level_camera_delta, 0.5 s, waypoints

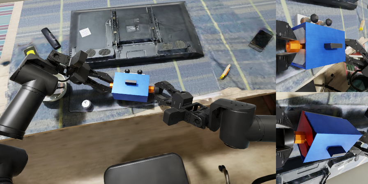R 90 632 277, -54 57 62, 8 -70 71, 44. L -129 628 297, 73 68 -6, -11 3 -99, 29. Camera 691, 0 92 39, 100 0 0

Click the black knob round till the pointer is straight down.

R498502496533499496456 L500502499500500500471
